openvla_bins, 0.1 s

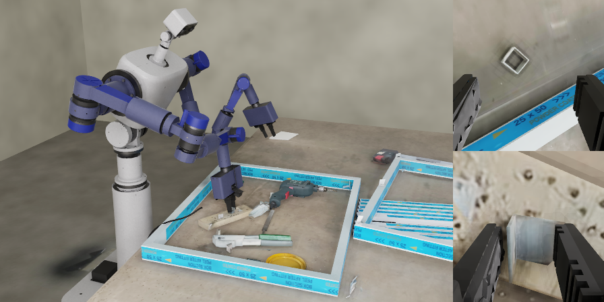R 19 215 1834, 15 96 25, -52 29 -80, 20. L 199 -77 2232, 43 85 30, 69 -10 -71, 40. Base. Camera 871, 0 -94 -34

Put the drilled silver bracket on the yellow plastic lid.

125 123 127 128 126 128 56 128 128 128 128 128 128 124 128 128 128
